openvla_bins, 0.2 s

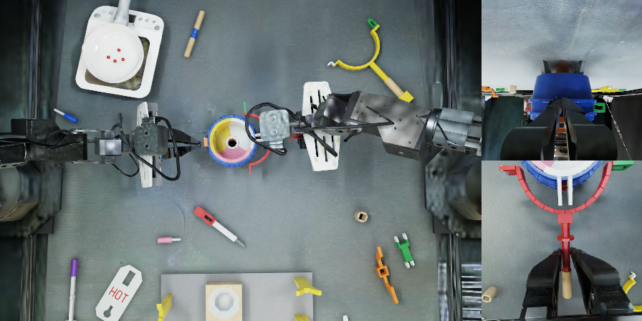R 117 -49 789, -25 8 96, -8 -99 6, 10. L -88 -31 790, 86 -3 51, -7 -99 7, 0. Camera 849, 0 -7 -100

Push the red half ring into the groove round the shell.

126 128 132 127 115 129 0 128 128 128 128 128 128 0
